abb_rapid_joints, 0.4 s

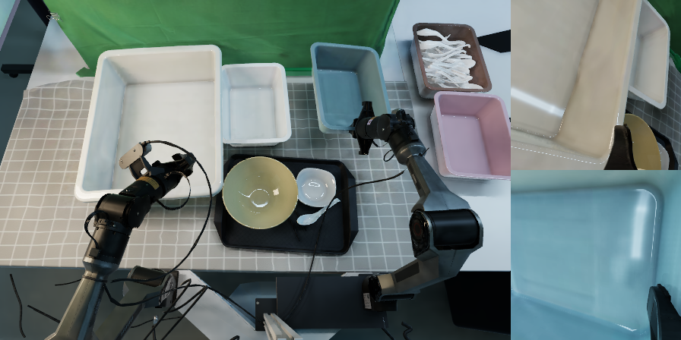R joints 3 100 -75 6 40 90, 435 -249 146, 47 11 -88, -88 1 -47, 8. L joints -12 51 -49 -7 44 -44, 266 216 266, 71 -27 -65, 26 -75 60, 44. Camera -26 43 943, 38 0 -93, 2 -100 1
T_ROB_R: MoveAbsJ [2.7,99.7,-74.6,5.6,40.0,89.8], vmax, fine, tool0;
T_ROB_R: g_MoveTo 8.1;
T_ROB_L: MoveAbsJ [-12.2,51.3,-49.0,-7.2,44.1,-43.6], vmax, fine, tool0;
T_ROB_L: g_MoveTo 44.2;

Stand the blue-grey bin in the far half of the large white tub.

T_ROB_R: MoveAbsJ [15.9,95.4,-85.0,12.9,47.2,91.0], vmax, fine, tool0;
T_ROB_R: g_MoveTo 0.0;
T_ROB_L: MoveAbsJ [-20.0,80.4,-87.1,-4.0,62.9,-72.6], vmax, fine, tool0;
T_ROB_L: g_MoveTo 43.8;
